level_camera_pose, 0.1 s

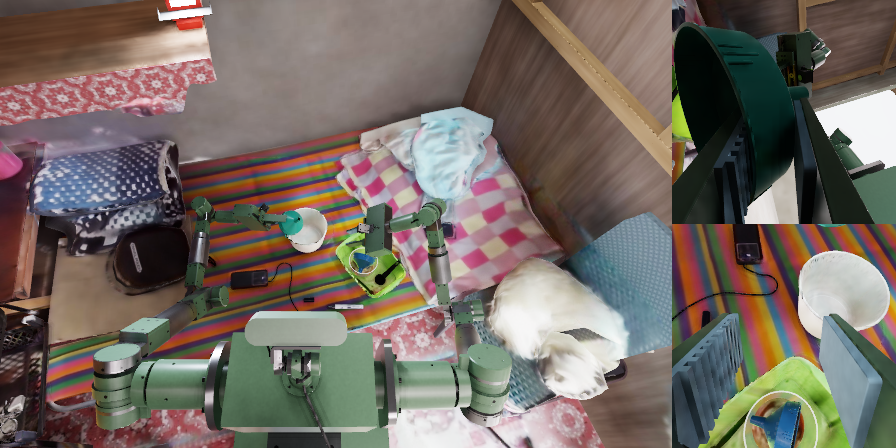R 76 1089 598, -71 70 13, 7 -12 99, 39. L -150 1102 673, 96 -21 -17, -24 -95 -19, 16. Camera 1359, 2 86 51, 100 -2 0
R519772399429570513507488599039 L463776418596479483476405481016

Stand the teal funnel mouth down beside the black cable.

R505765400422557526527493596040 L463776418596479483476405481000
